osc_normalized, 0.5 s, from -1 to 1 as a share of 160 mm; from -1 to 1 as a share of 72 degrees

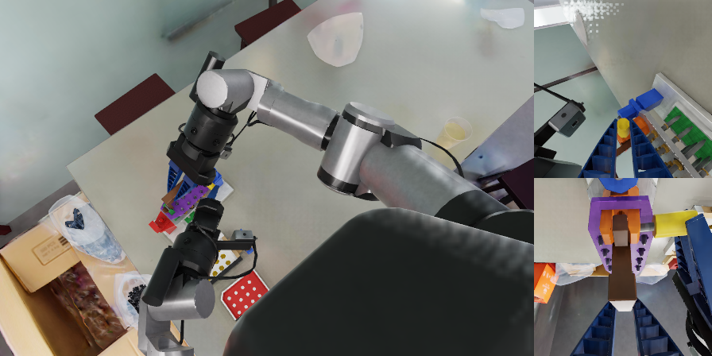R 464 -2 150, -6 70 -71, -100 -9 -1, 18. L 423 -77 110, 56 -70 -45, -9 49 -87, 14. Camera 142 -1 886, 28 -23 -93, -64 -76 0

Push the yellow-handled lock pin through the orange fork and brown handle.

[0.003, -0.001, 0.000, 0.000, 0.000, 0.000, 0.93, -0.004, -0.031, -0.004, -0.003, 0.007, -0.009, 1.00]
